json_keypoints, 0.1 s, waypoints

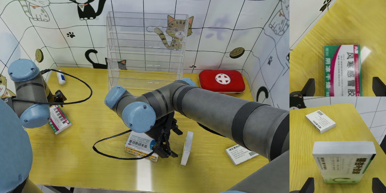R 375 -99 81, -19 -71 -68, -97 26 0, 87. L 516 430 67, 19 18 -96, 68 -73 0, 88. Camera 76 6 755, 61 3 -79, 4 -100 -1
{"right": {"points": [397.5, -13.8, 162.8, 426.5, -112.5, 80.9, 322.8, -84.8, 81.2]}, "left": {"points": [492.7, 408.0, 183.1, 552.3, 390.3, 67.3, 479.0, 468.9, 67.4]}}

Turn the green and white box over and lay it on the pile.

{"right": {"points": [397.7, -12.8, 162.3, 426.4, -112.4, 81.3, 322.6, -84.1, 81.3]}, "left": {"points": [493.9, 408.6, 183.9, 553.0, 390.6, 67.9, 479.6, 468.6, 67.9]}}
